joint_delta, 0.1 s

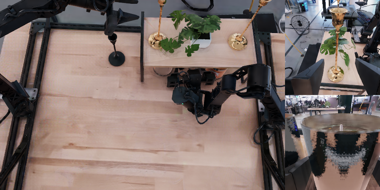R joints -7 126 35 54 73 35, 208 -153 29, 98 11 -17, 11 -99 1, 79. L joints 41 91 88 -25 31 17, 230 51 334, 10 -91 -41, -99 -11 0, 49. Camera -263 0 999, 33 2 -94, 5 -100 0

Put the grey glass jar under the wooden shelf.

R506496499490506508501 L500500500500500500501
